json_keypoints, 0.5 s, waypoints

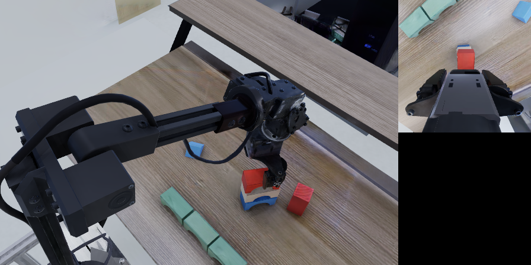R 318 -47 121, 1 -1 -100, 59 81 0, 55. Camera 38 -180 589, 43 43 -79, 71 -70 0
{"arm": {"points": [317.9, -45.8, 241.3, 296.2, -77.3, 121.4, 340.8, -16.5, 121.1]}}

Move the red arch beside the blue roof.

{"arm": {"points": [318.7, -45.2, 203.3, 296.6, -75.9, 83.3, 341.3, -15.0, 83.3]}}
